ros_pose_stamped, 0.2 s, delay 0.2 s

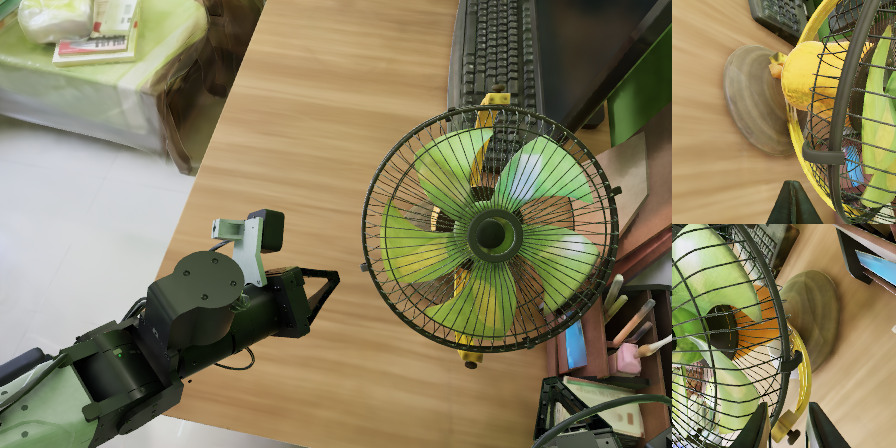R 188 -257 166, 90 12 -42, -32 -47 -82, 20. L 270 -2 159, 66 -62 -43, -12 -64 76, 0. Camera 77 -49 674, 46 9 -88, 19 -98 0
right_pose: {position: {x: 0.1881, y: -0.2573, z: 0.1664}, orientation: {x: -0.741, y: 0.401, z: -0.435, w: 0.319}}
right_gripper: {position: 0.0196}
left_pose: {position: {x: 0.2699, y: -0.0017, z: 0.1589}, orientation: {x: 0.839, y: 0.099, z: 0.342, w: 0.411}}
left_gripper: {position: 0.0000}

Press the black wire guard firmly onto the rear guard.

right_pose: {position: {x: 0.1882, y: -0.2572, z: 0.1664}, orientation: {x: -0.740, y: 0.401, z: -0.434, w: 0.319}}
left_pose: {position: {x: 0.2719, y: -0.0087, z: 0.1734}, orientation: {x: 0.811, y: 0.078, z: 0.357, w: 0.457}}
